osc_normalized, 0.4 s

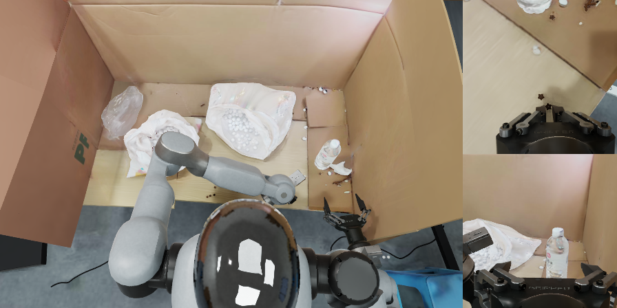R 256 -322 244, 95 15 -28, 15 -99 0, 102. L 318 -195 13, 21 -27 -94, -79 -62 0, 11. Camera -22 17 1274, 37 2 -93, 4 -100 0

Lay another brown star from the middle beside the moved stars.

[0.000, 0.000, 0.000, 0.000, 0.000, 0.000, -1.00, -0.011, -0.002, 0.004, -0.002, 0.004, 0.003, 0.60]
